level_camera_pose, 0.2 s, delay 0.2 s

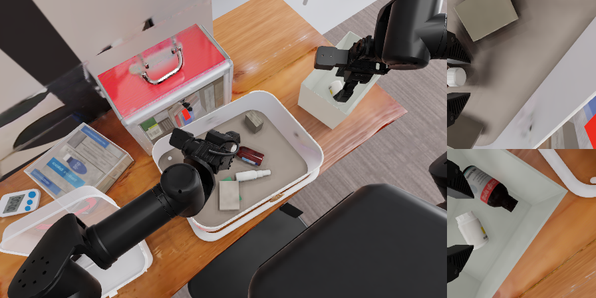R 368 697 463, 9 97 23, 14 -24 96, 67. L 29 756 276, 33 89 32, 37 -43 82, 41. Camera 821, 0 94 34, 100 0 0
R592674366509597523514476596067 L507689319533589532537457582041

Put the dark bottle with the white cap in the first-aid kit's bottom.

R571658365482598512512490599050 L507689319533589531537457582020
